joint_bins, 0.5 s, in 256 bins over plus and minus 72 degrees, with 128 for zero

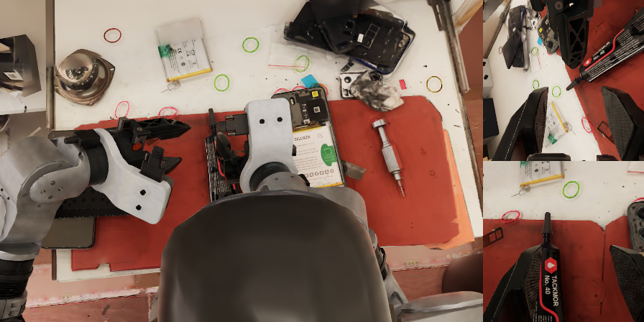R joints -13 4 22 -36 59 65 -67, 259 -2 49, 73 21 -65, 9 -97 -22, 53. L joints -15 48 -1 -25 10 -17 -71, 235 74 101, 27 -73 -62, -61 37 -70, 41. Camera 44 20 731, 26 -3 -97, -10 -100 0

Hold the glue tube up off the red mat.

128 125 142 133 123 110 128 162 128 128 128 128 128 128 128 125
